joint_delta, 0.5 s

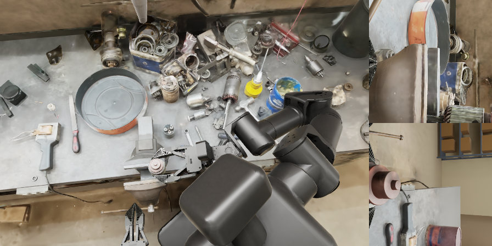R joints -16 -61 46 -160 -57 30 -26, 285 50 242, 54 80 -28, 83 -56 0, 52. L joints -24 96 -104 -135 23 -40 38, 244 181 127, 80 -54 -26, -56 -83 1, 1. Camera 109 74 1001, 28 -25 -93, -65 -76 1

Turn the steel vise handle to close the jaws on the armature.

R500500500500500500500459 L497428501627524446482501
